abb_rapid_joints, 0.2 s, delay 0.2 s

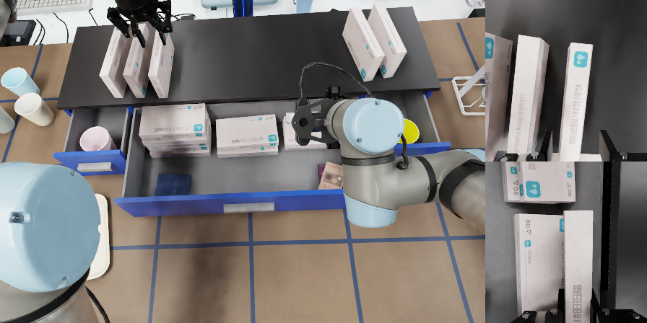R joints 97 -81 123 -168 -94 -85, 575 -192 169, 57 0 -82, 82 0 57, 22. L joints -92 -127 -50 -93 88 -6, 742 203 270, 0 -3 -100, 6 -100 3, 45. Camera 177 -20 808, 41 4 -91, -2 -100 -5
T_ROB_R: MoveAbsJ [96.8,-81.2,123.5,-167.6,-94.3,-84.8], vmax, fine, tool0;
T_ROB_R: g_MoveTo 22.1;
T_ROB_L: MoveAbsJ [-92.0,-127.0,-49.9,-93.2,88.2,-5.8], vmax, fine, tool0;
T_ROB_L: g_MoveTo 44.8;

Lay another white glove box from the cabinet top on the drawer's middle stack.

T_ROB_R: MoveAbsJ [96.7,-79.9,123.3,-168.6,-94.3,-84.8], vmax, fine, tool0;
T_ROB_R: g_MoveTo 9.8;
T_ROB_L: MoveAbsJ [-92.4,-128.1,-47.8,-94.4,89.1,-3.7], vmax, fine, tool0;
T_ROB_L: g_MoveTo 45.0;
